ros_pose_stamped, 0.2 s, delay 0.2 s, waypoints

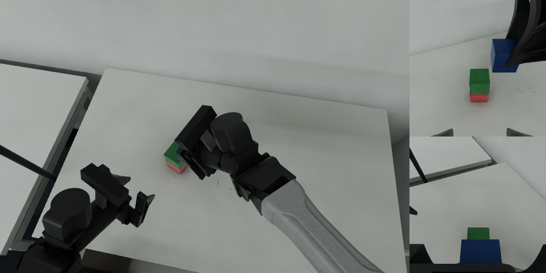R 367 108 165, 32 75 -58, 92 -39 1, 45. L 262 223 143, 82 -34 -46, -38 -92 0, 74. Camera 144 34 767, 42 9 -90, 20 -98 -1
right_pose: {position: {x: 0.3671, y: 0.1084, z: 0.1655}, orientation: {x: -0.739, y: -0.493, z: -0.386, w: 0.250}}
right_gripper: {position: 0.0451}
left_pose: {position: {x: 0.2622, y: 0.2230, z: 0.1431}, orientation: {x: 0.839, y: -0.168, z: 0.508, w: 0.101}}
left_gripper: {position: 0.0737}

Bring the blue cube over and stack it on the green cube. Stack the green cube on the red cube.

right_pose: {position: {x: 0.3624, y: 0.1049, z: 0.1553}, orientation: {x: -0.750, y: -0.490, z: -0.369, w: 0.245}}
right_gripper: {position: 0.0000}
left_pose: {position: {x: 0.2555, y: 0.2235, z: 0.1376}, orientation: {x: 0.845, y: -0.170, z: 0.496, w: 0.103}}
left_gripper: {position: 0.0738}
